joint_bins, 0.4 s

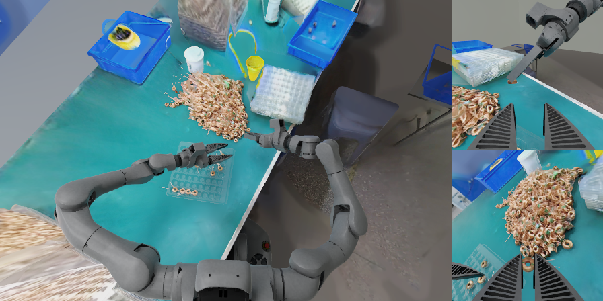R joints -7 -54 -29 -97 105 -64 -11, 623 -99 106, 46 65 -60, 43 -76 -49, 18. L joints -61 64 146 -114 -76 -17 -15, 535 -1 104, 38 -85 -36, -91 -41 0, 49. Camera 51 5 1143, 42 0 -91, 3 -100 1

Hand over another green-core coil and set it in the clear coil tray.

104 111 136 99 176 152 96 13 148 94 108 145 110 124 145 106
